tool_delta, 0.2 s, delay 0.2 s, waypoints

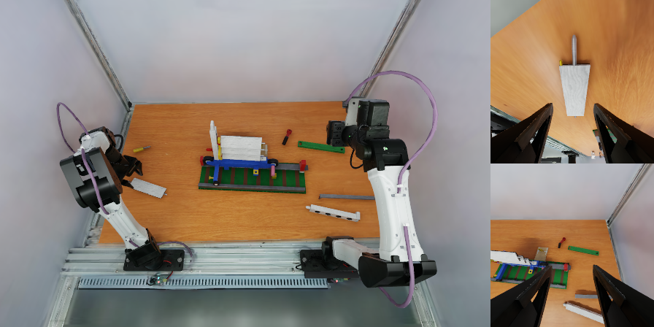R 284 597 488, -3 63 78, 100 1 4, 57. L -432 884 463, 19 98 -9, 38 1 93, 58. Camera 944, 0 85 52, 100 0 0

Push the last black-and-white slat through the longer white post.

R500500499500501499501 L515503503499500500501
